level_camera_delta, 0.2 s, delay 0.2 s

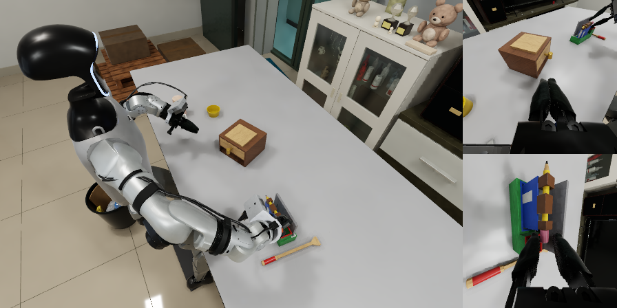R 140 643 326, 49 66 57, 65 -71 26, 20. L -128 607 665, 87 42 -27, -30 0 -96, 0. Camera 719, 0 74 67, 100 0 0

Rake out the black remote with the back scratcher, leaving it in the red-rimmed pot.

R486480481505503504501 L500500500500500500500
